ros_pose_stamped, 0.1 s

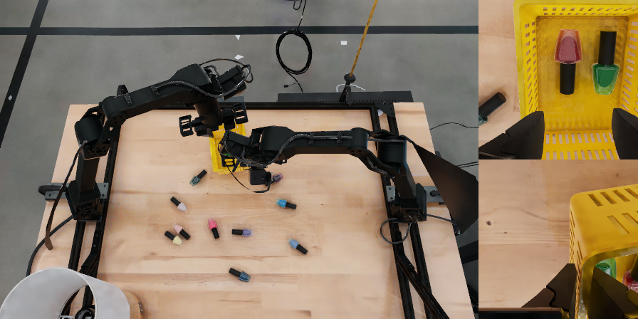R 146 -6 91, 36 19 -91, -13 98 15, 3. L 188 78 153, -1 -15 -99, 17 -98 14, 34. Camera -281 6 1031, 41 1 -91, 1 -100 -1
right_pose: {position: {x: 0.1463, y: -0.0062, z: 0.0910}, orientation: {x: -0.052, y: 0.977, z: 0.089, w: 0.189}}
right_gripper: {position: 0.0034}
left_pose: {position: {x: 0.1884, y: 0.0776, z: 0.1534}, orientation: {x: 0.994, y: 0.084, z: -0.010, w: 0.073}}
left_gripper: {position: 0.0336}

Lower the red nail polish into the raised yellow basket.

right_pose: {position: {x: 0.1502, y: -0.0098, z: 0.0791}, orientation: {x: -0.054, y: 0.976, z: 0.089, w: 0.191}}
right_gripper: {position: 0.0000}
left_pose: {position: {x: 0.1886, y: 0.0775, z: 0.1535}, orientation: {x: 0.994, y: 0.084, z: -0.010, w: 0.073}}
left_gripper: {position: 0.0333}
